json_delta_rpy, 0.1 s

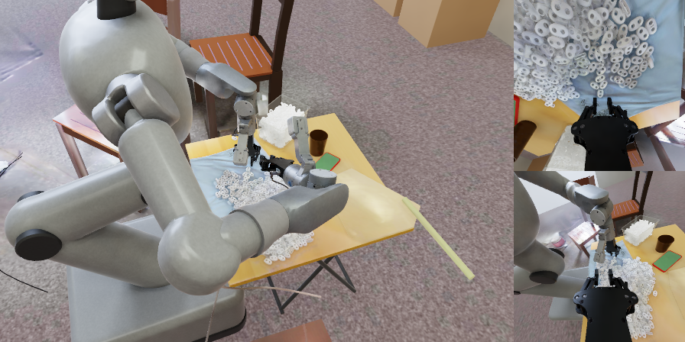R 301 -135 261, -12 90 -41, 96 0 -29, 22. L 315 93 37, 0 0 -100, -89 46 -1, 23. Camera 1 -889 1052, 23 66 -72, 94 -33 0

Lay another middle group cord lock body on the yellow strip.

{"right": {"grip": 0.33}, "left": {"position": {"x": 1.0, "y": 1.9, "z": 0.4}, "rotation": {"roll": 0.2, "pitch": -0.2, "yaw": -0.1}}}
